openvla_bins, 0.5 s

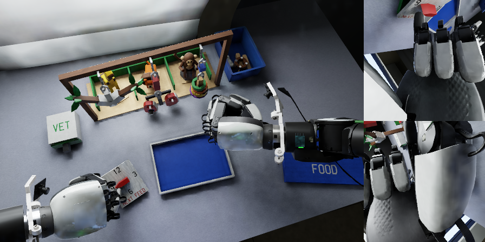R 94 -44 594, -23 -47 85, 96 -24 13, 27, tips 23 100 80, 27 50 86, 23 74 8, 41 72 -2, 58 70 -13. L -197 167 563, 2 41 91, 97 -24 9, 91, tips 30 -133 70, 33 -17 82, 15 -76 6, 30 -74 -6, 46 -72 -18. Camera 636, 0 -37 -93

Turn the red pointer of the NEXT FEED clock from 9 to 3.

179 151 130 81 140 139 92 128 129 128 128 128 128 128 128 128 128 128 128 128 128 128 122 120 127 128 128 128 250 128 128 128 128 128 128 128 128 128 128 128 128 128 128 128
